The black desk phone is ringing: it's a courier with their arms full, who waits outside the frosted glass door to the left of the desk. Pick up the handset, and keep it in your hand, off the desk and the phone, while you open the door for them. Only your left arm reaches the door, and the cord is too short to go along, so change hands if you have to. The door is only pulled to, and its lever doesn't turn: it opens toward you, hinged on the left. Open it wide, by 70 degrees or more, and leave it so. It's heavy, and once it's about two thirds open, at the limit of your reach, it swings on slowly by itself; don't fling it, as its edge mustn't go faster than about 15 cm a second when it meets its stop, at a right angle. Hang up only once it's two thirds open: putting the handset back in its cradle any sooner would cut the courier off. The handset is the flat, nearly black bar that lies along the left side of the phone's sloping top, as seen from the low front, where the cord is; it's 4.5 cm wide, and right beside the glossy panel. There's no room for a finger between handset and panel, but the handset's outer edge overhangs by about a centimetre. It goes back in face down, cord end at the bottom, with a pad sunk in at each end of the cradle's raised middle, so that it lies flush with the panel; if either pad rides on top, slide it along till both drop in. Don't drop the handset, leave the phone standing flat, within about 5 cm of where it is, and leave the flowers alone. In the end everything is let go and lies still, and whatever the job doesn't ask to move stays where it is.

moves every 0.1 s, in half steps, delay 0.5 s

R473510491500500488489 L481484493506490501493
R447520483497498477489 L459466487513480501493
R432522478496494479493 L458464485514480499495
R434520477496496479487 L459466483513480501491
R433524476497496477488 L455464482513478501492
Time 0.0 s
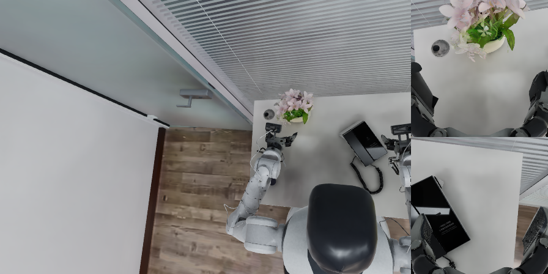C563 R567850317496561579600499506121e573841194 L449842329521557579597499475120e396827214

R433522479498494480493 L461466484513482501495
R434526477494496478488 L457468486513480501492
R432526478495496476488 L451466485514478499492
R432522481496494479493 L456470488513480501495
R437522481496496479487 L451474492513480501491
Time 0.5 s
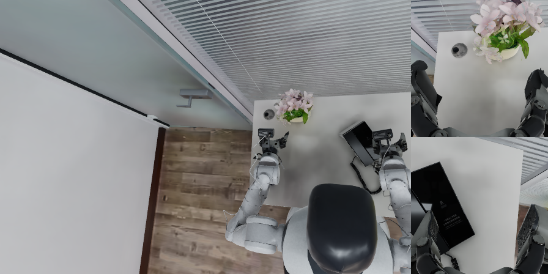C563 R554855313509561578597477507100e570842193 L438832326505547588600502494107e396827207

R433524479497498477488e447504499 L446474494514478499492
R435524480496496479493e441502493 L446478494513480501495
R434528477494496478488 L444482497513480501493
R435526476495498476488 L434484501513478501494
R436524478496496479493 L439488501512480500500
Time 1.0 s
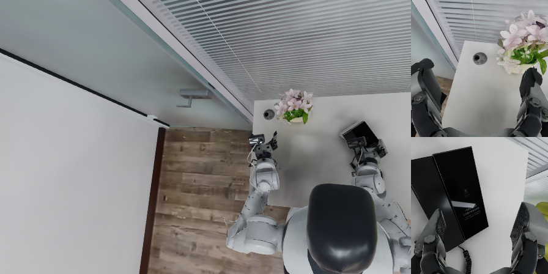C563 R540860308519561577591459510086e565843193 L427825323489536593599503510097e397826200

R464512490497496489500e464498495 L437490505513478501493e541520489
R488504497e479498492 L429492509513476501493e548524493
L429496509512478500500
L428494511513480501493
L427496513513480501493
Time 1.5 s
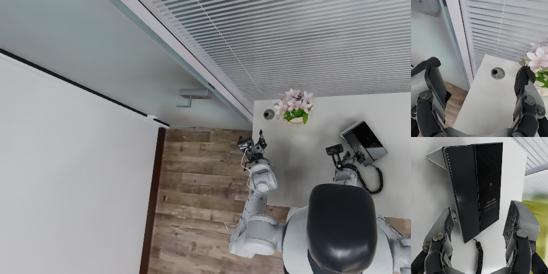C563 R524866302532557576578439513067e553843194 L411819323470523593595500530086e401827195

L426498512513478501500e543522518
L455498509507486500500e541518513
L455500509508486498494
L437496512513482501494
L431500510512480500500
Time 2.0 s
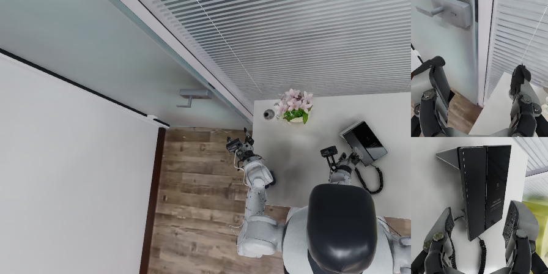C563 R522866302531557576578439514067e550843193 L395817325454512588589497546075e408831195

L454500508507486500500
L464498506507490500493e529512522
L464498506507490500493e532512524
L464498506507488500500
L471498506506492501500
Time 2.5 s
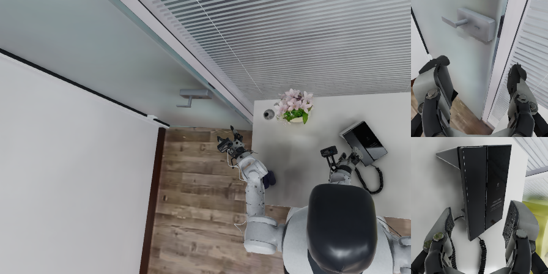C563 R522866302531557576578439514067e550843193 L381816328441503581581492559068e415835200

L476500505504494500500
L480500502503494499500
L483498501503494499500
L485498503e520504514
L485500503503496499500e521506515
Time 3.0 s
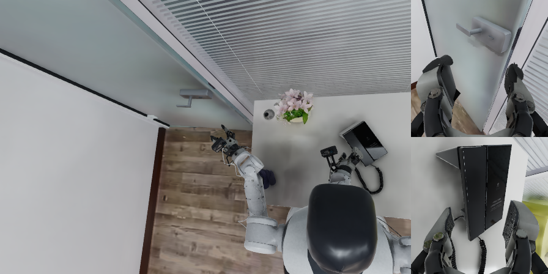C563 R522866302532557576578439514067e550843193 L371815330433497575574488566061e420837206

L483500501503494499500
L490500501
L496500500
hold
hold
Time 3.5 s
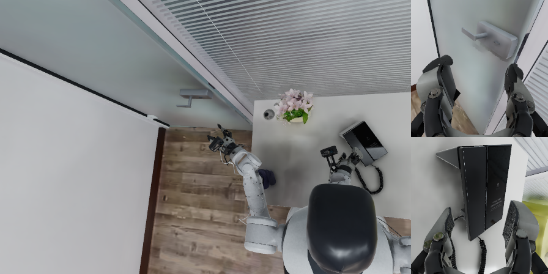C563 R522866302532557576578439514067e550843193 L367815330431495572572487568061e422838209

R498520508500500500474 L483506513509500485500
R495538516500500500474 L470512527517500471500
R501538522500498500482 L465510532519498467500
R507528523500500500495e482498499 L465510532519498467500
R514524524e482498499 L465510532519500467500
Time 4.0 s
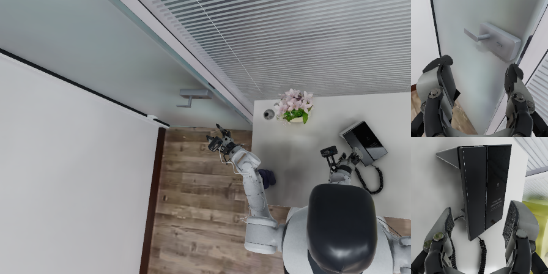C563 R522866302532557576578439514067e549843193 L366815331430495571571486569061e423838211

R513526522 L465512532519500465500
R515524523 L463512531519500465500
R515520525 L465510532519500467500
R509512517 L465512532519498467500
R505502508 L465512532518498466500
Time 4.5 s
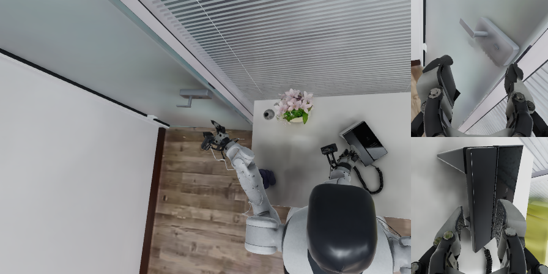C563 R523874306532557576577438514039e548843195 L359819338430503571564458565061e427838220

L465512532519500465500
L465510532520500466500
L463510531519500467495
L464512534518500466495
L464512534518500466500
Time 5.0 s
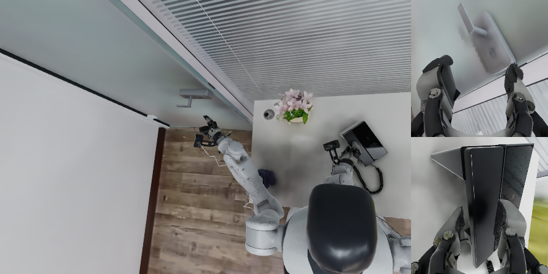C563 R525879310532557575578439514039e547843197 L350823346432513573546430555061e429836233

L465510532520500466500
L477506519511498481500
L481504517509498485500
L481506521512500479500
L477506519512500479500
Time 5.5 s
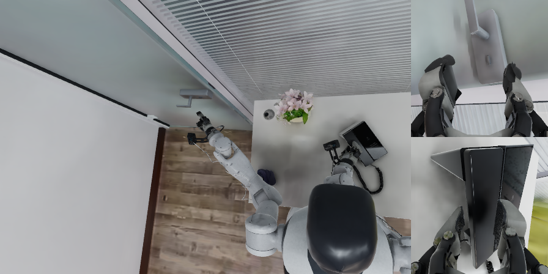C563 R525879311532557576578439514039e548843197 L342826355438521576521411541057e428831245

L485502510507500488500
L488502509503500490500
L488502512506500490500
L488502512507500488500
L489504510506500490500
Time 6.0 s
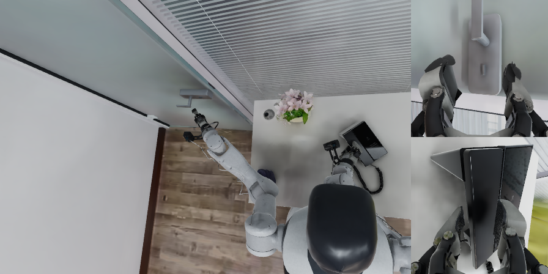C563 R525879311532557576578439514039e548843197 L335829361443524579500404529057e425826254

L488502509506500490500
L488502509506502490500
L491500507504500493500
L494500503
L499498502
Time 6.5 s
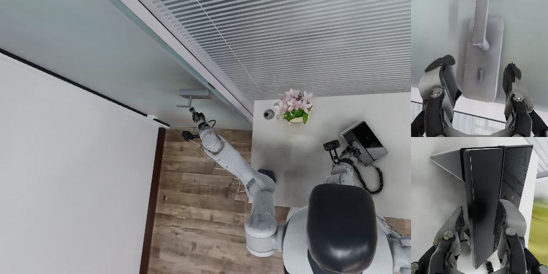C563 R525879311532557576578439514039e548843197 L333830364445525580492404525057e423823257

hold
hold
hold
hold
R504490498500498500492 L494502506500500500492
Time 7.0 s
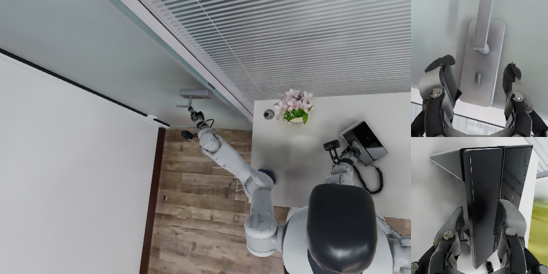C563 R525879311532557576578439514039e548843197 L332831365447526581486403522057e422821259

R508482495500498500492 L490504513500500500492
R507484492500500500489 L488506516500500500495
R503488490500502500492 L489506519
R502490492500502500489 L490504517
R504490493498500499492 L490504517
R506490494499500497489 L491504515
R508490495501502498492 L493504517
R506494497500500500483e490498489 L493504517
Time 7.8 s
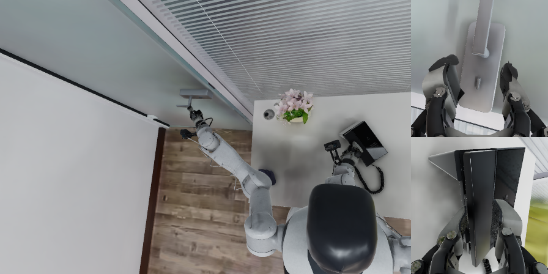C563 R526875310531557576578439514029e549843196 L329831368447526581486403522049e419819261

R508494498498500499486e488498488 L492504514
R506496497498502499492 L493504512
R505498499500502500492 L493504512
R505494496500502500492 L495502513
R504488493 L496502511
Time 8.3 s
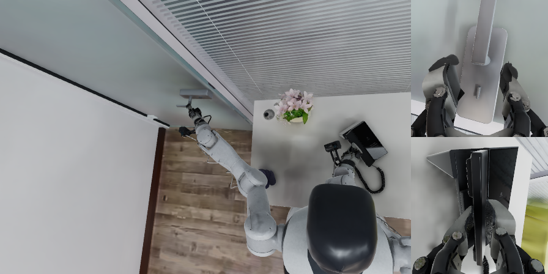C563 R526873309531557576578439514012e549843195 L327833371447526581486403522049e415816263

R507474488 L497502510
R505466484 L496502507
R503478490e485496482 L497500505
R503482490e482494480
R503480488 L499500502
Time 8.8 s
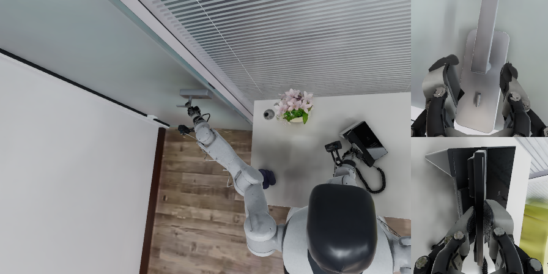C563 R527872308531557576578439514009e547843193 L325834374447526581486403522049e412812265

R504478489 L499500502
R501488494e507500500 Le497498501
R501490494 L499500502
R502490497
R502488497
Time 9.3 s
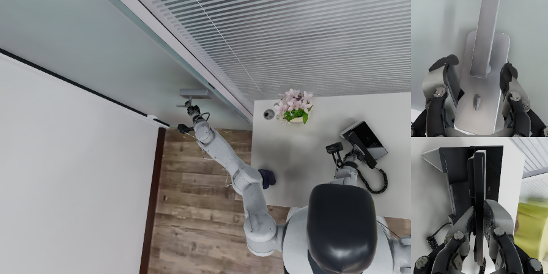C563 R528865305531557576577438514009e546842190 L324834376447526581485403522049e411810266

R502494497e506500501 Le497498501
R503492495 L499500502
R503488495
R502490497e504500500 Le497498501
R502494497
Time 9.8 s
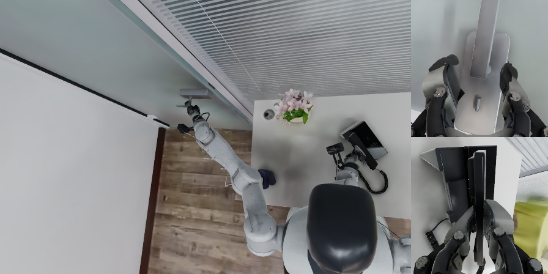C563 R529862304531557576578439514009e547842189 L324834376447526581486403522049e410810266

R501496498
hold
hold
hold
L500502500500500500460
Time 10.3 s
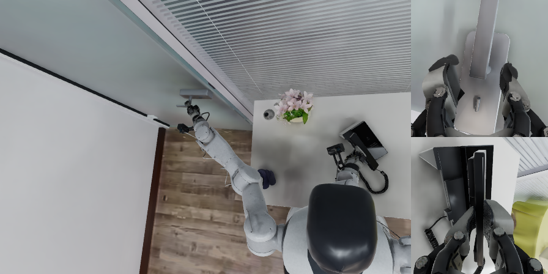C563 R529860303531557576578439514009e548842189 L324834376447526581486403522049e410810266

L500502500500500500460
L500500500500500500466
L500498500500500500479
L500498500500500500479
L500498500500500500478
L499498497
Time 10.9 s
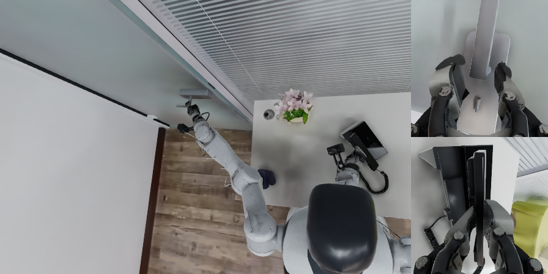C563 R529860303531557576578439514009e548842189 L324834376447526581486403522029e410810266

L498498492500502500490
L496498484
L494498478502504501490
L491498472502506501490
L492498467
L489498463500504500490
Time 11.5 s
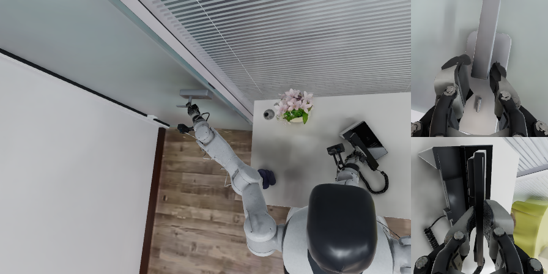C563 R529860303531557576578439514009e548842189 L324834376447527581486404522023e410811265

L487498462501506498490
L487498462500506500490
L487498462502506501490
L486498461502506501490
L486500461500506500490
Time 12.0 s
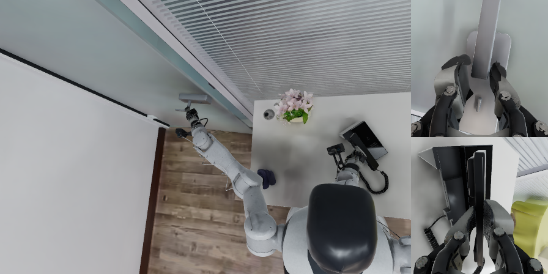C563 R529860303531557576578439514009e548842189 L322834369450526583487404523023e410815261

L486500461500506500490
L486498461500506500490
L484498460500506500490
L484500460500506500490
L485500463500506500490
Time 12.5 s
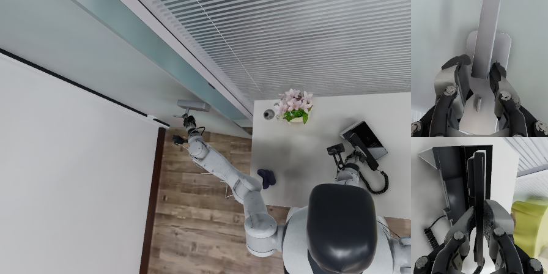C563 R529860303531557576578439514009e548842189 L318834358455526586488403523023e408820254

L485498463500506500490
L483500462500506500490
L483500462500506500490
L483498462500506500490
L483498462500506500490
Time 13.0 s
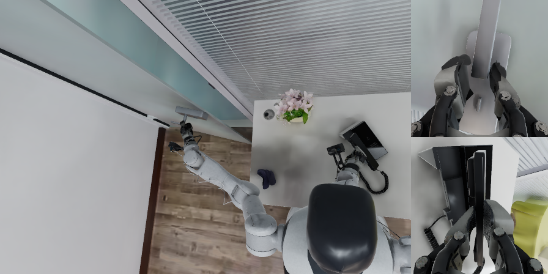C563 R529860303531557576578439514009e548842189 L315834349460526588489404524023e405822249

L482500464502506501490
L482500464502506501490
L482500464500506500490
L483500467
L488498477500504500490
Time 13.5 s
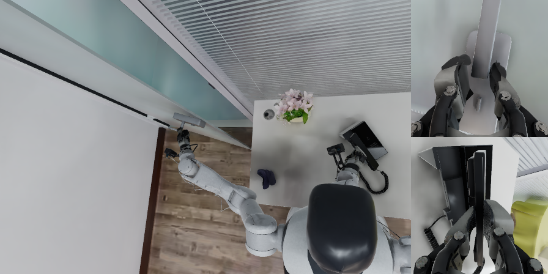C563 R529860303531557576578439514009e548842189 L311834340464527590490404525023e401823243

L491498483e482496480
L492500486500504500490e483496478
L492500486
L492500486
L492498486500502500490
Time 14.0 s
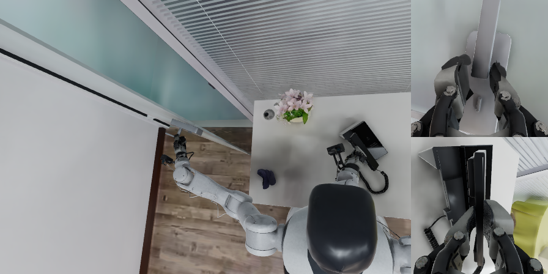C563 R529860303531557576578439514009e548842189 L306834331468526591492404525023e396823238

L492498486
L492500486500504500490
L495500492
L498500496
hold
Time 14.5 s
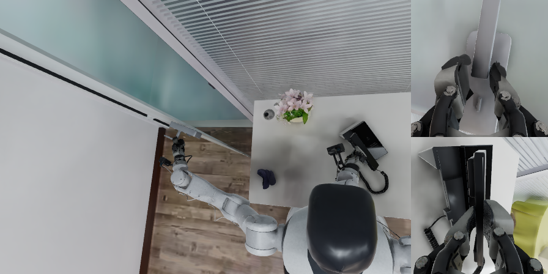C563 R529860303531557576578439514009e548842189 L305834328470527592492404525023e394822235

hold
L500498500502500501529
L500498500502500501529
L500500500501500498523
L500502500501498498506
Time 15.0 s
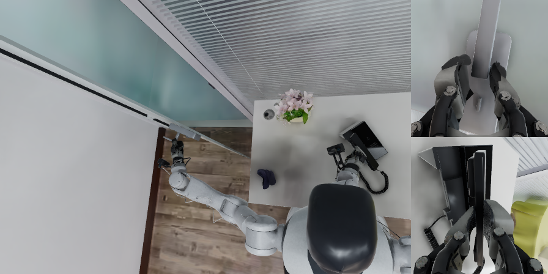C563 R529860303531557576578439514009e548842189 L303834326472527592492404526023e392821234

hold
hold
hold
L512492472502494501500
L523486446503488502500
L522488448503488502500
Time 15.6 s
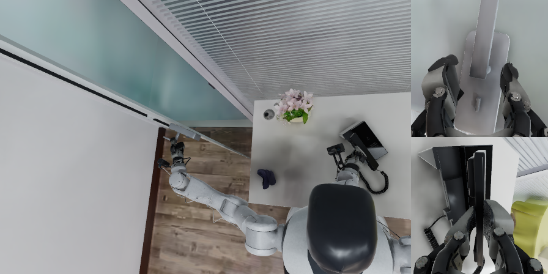C563 R529860303531557576578439514009e548842189 L303834326472526592492403525050e393822234

L526482452503488502500
L535476449505484503500e556538456
L531480460505488503500e544530456
L541480473502490504490
L554470479502484504491
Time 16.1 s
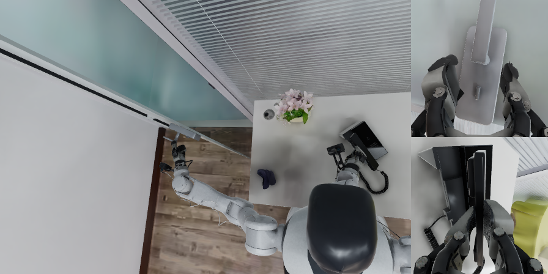C563 R529860303531557576578439514009e548842189 L306832320467524591491403523050e399827231

L554470483502486504494
L569458490505484503489e575518486
L587446491507478504489e596516491
L590450502506482506484
L575456507507486504489
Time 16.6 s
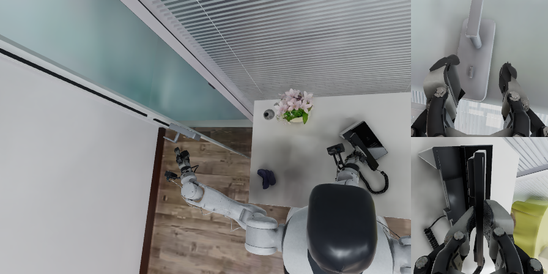C563 R529860303531557576578439514009e548842189 L315826310455520587491402518045e413834224

L563462507505488503494
L556466524503482502492
L553468540503478502492
L550470546506484501495
L541476552505486503494e529488526
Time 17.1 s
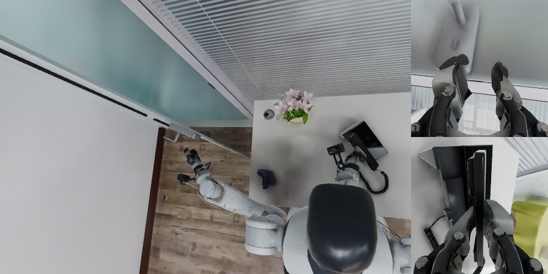C563 R529860303531557576578439514009e548842189 L333816308440515579491401512025e434838223

L533480562503482502495e517488533
L537484571502482501500
L527488549502490501500
L525488548503490499500
L524486554502480501500e500484539
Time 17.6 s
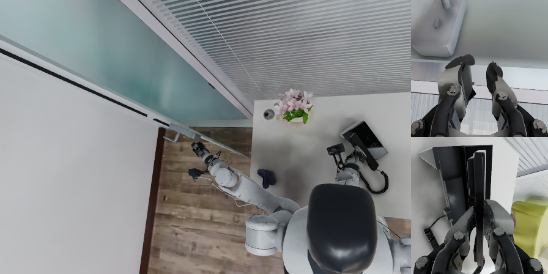C563 R529860303531557576578439514009e548842189 L345808315425511565492401507012e450835231

L535482574503482502500e493482547
L516480572502480504491
L499480572502476504491
L471480557503478502500
L449486544502484501500e448470560
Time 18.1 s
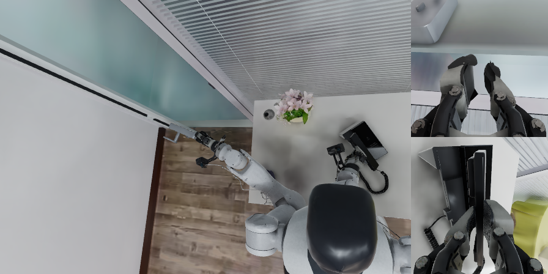C563 R529860303531557576578439514009e548842189 L350806326416510553492400506009e453831240

L456492520500488500500e455484534
L457492518499490502500
L445490523501486503500
L450492514502488501500
L474496496
